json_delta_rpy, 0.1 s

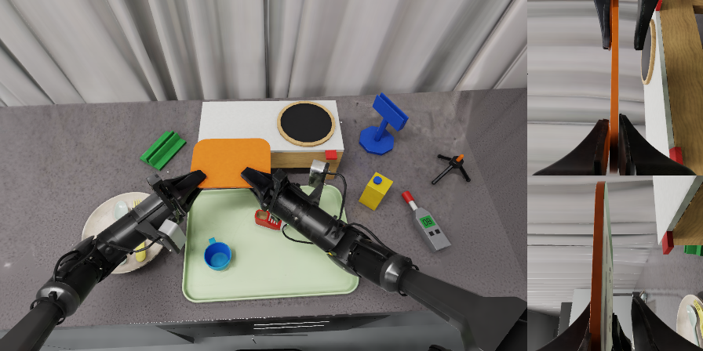R 329 22 193, 65 76 1, 1 0 -100, 21. L 325 120 199, 68 -73 2, 0 -3 -100, 5. Camera 4 -2 722, 53 0 -85, -2 -100 -1

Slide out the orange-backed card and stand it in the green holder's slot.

{"right": {"rotation": {"roll": 0.1, "pitch": 0.1, "yaw": 0.0}, "grip": 0.22}, "left": {"position": {"x": 0.5, "y": 0.0, "z": -0.3}, "grip": 0.00}}
